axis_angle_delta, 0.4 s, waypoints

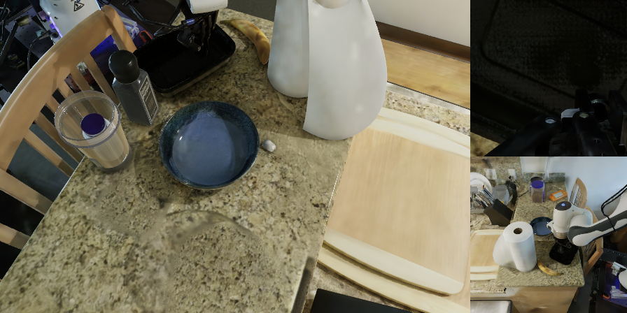R 489 54 47, -2 -2 -100, -24 97 -1, 19. Camera 916 -320 641, -29 33 -90, 75 66 0

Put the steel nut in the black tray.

position: -1.6 0.4 -1.0; rotation: 0.62 -0.74 0.26 1.6; gripper: 0.0
